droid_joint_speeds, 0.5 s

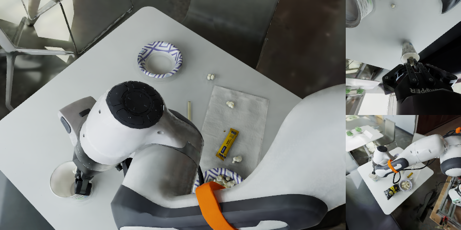R joints 33 49 -10 -81 21 154 -15, 757 359 164, 37 23 -90, -45 89 4, 18. Camera 503 401 765, 23 -39 -89, -86 -51 1

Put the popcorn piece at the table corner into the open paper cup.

[-0.03, 0.31, 0.00, 0.33, 0.01, -0.02, 0.04, 1.00]
